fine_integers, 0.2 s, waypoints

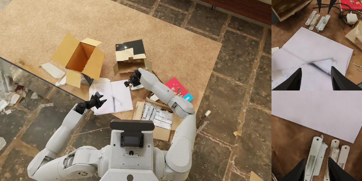R 608 23 128, -8 22 -97, 83 55 6, 34. L 445 251 206, 56 -63 -53, -74 -67 2, 45. Camera 50 -6 1447, 36 0 -93, 5 -100 1
60808,2334,12759,-13953,-26074,-2432,3409,44481,25116,20642,22420,-9755,12273,4473

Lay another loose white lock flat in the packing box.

65758,3558,12759,-14694,-25859,-2438,3574,44457,25167,20531,22413,-9752,12328,4516
